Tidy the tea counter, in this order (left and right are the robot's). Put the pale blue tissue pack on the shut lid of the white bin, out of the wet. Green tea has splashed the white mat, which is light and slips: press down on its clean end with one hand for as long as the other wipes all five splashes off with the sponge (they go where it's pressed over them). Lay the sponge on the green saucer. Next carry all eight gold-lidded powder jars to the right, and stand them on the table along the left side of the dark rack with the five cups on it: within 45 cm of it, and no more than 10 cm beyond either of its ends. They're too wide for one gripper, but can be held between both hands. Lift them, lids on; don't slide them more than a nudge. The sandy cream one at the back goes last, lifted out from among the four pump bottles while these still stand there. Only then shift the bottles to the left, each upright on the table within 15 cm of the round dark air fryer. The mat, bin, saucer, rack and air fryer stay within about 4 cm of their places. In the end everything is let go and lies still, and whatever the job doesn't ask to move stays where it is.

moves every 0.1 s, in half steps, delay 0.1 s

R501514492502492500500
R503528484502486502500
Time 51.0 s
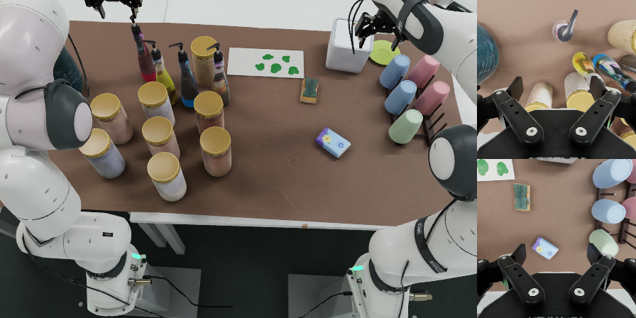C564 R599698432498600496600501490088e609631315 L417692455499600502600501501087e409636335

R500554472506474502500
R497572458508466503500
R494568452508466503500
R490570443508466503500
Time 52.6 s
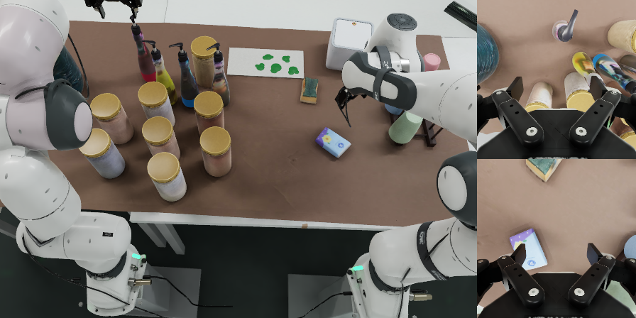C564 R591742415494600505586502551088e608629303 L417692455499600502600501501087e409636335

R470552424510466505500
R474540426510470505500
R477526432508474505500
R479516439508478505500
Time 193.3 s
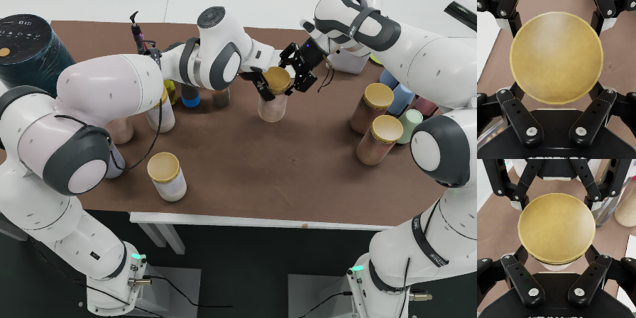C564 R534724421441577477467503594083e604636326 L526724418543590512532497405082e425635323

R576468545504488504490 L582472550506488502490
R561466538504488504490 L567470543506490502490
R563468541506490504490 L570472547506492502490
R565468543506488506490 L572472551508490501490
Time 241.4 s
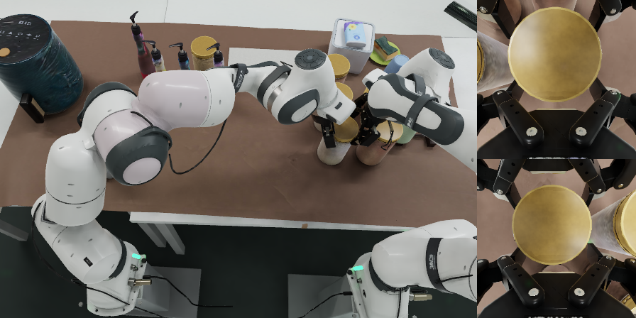C564 R587739389467595501503500600088e619630278 L573740387535594499498499400087e448649335

R515456485 L457454509
R510434479 L459436509
R512418475 L460424507
R514418473 L466424507
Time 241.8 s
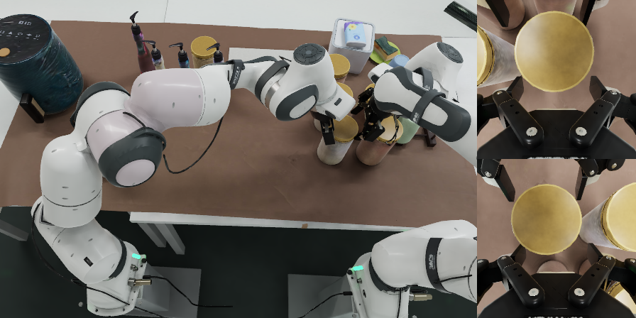C564 R588734391466594502503499600088e619631277 L571734387535594500498501400087e446647333

R514424471 L471428508
R512450469 L475454510
R512472469 L479476512
R512490469 L479492512
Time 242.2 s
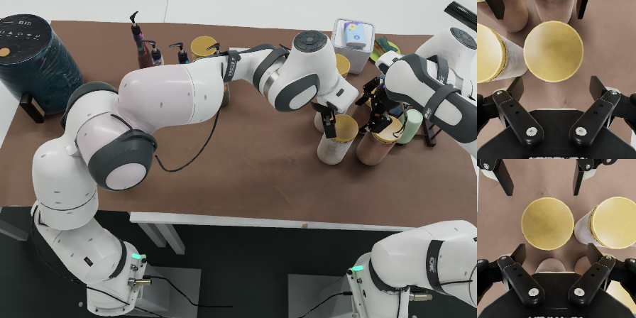C564 R589724391465594502502498600088e620631274 L570724387535594500498501400087e443644331

R512496469 L481498511
R512498469 L481498511
R512498471 L481498511
R510496475 L483496511
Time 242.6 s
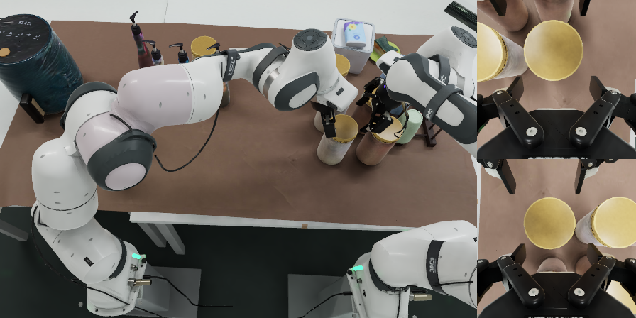C564 R589724390465594501502499600088e620632273 L569724387534594500498500400087e443644331

R505496482 L489494509
R501498488 L494494502
R499502492 L498496498
R500506494
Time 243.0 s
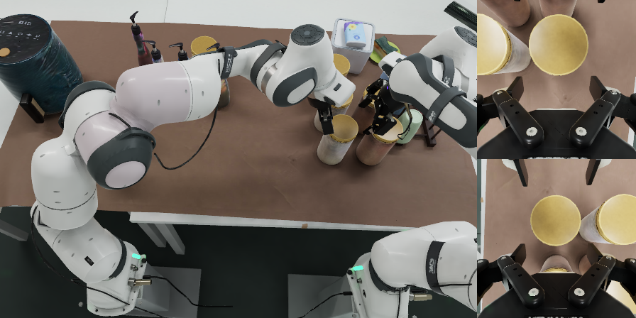C564 R590723388466594500502500600088e620632271 L568724388533594499500499400087e443644331

R500506498
R500504502
R500502504
R500500506
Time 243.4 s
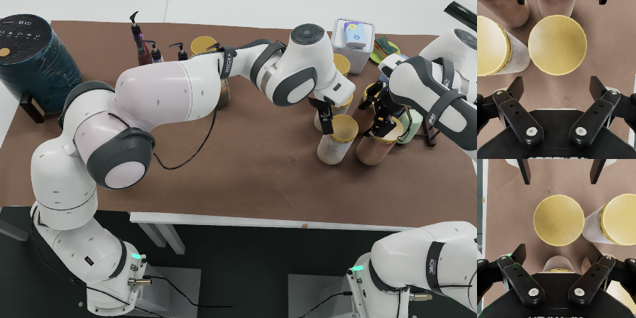C564 R590723387466594500502501600088e620633270 L568723388534594498498499400087e442644331

R500500506
R500500506
R500500506
R500500504
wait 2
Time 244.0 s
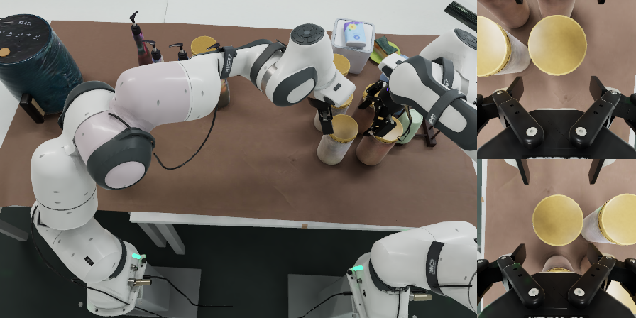C564 R590723387466594501502500600088e620633270 L568723388534594498498499400087e442644331

hold
R479498510500500502495 L479506508500500498495
R459496519500500502495 L459510515500500496495
R430494527500502504500 L430510525502502494500
R406496533498502506500 L410508531503502492500
R388496536497504510500 L398506532503502492500
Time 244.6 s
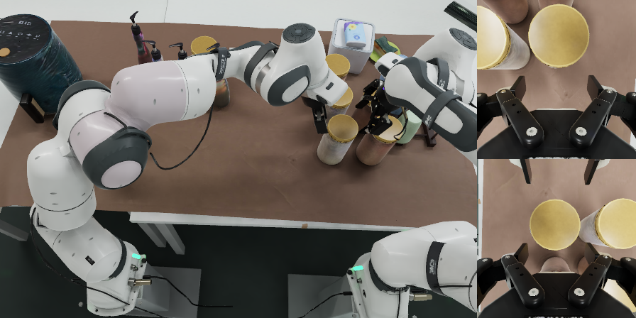C564 R587723388467594503503498600082e620632270 L563725390535594496496498400082e440642330

R410500533495502510500 L421504520504500494500
R410502535495502510500 L421502514504500496500
R404504535495502510500 L421500510504500494500
R390504536495504512500 L411500513504500494500
